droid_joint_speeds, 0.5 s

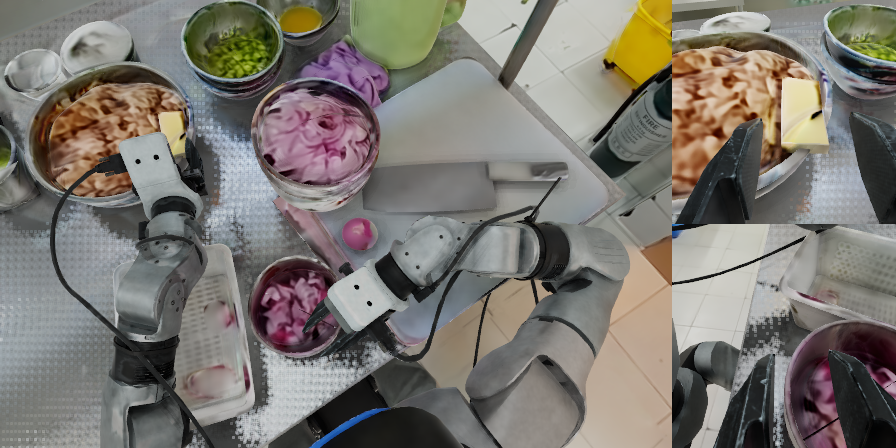R joints -23 -68 2 -51 65 43 44, 160 -27 117, 0 88 -47, 100 3 5, 27. L joints -71 24 -35 16 -61 38 30, 474 -1 126, 91 -31 -28, -32 -95 0, 45. Camera 103 -11 618, 30 -21 -93, -57 -82 0

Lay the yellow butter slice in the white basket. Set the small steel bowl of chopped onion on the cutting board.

[0.00, 0.02, 0.01, 0.00, -0.01, 0.01, 0.02, 0.66, 0.00, 0.00, 0.00, 0.00, 0.00, 0.00, 0.00, 0.45]
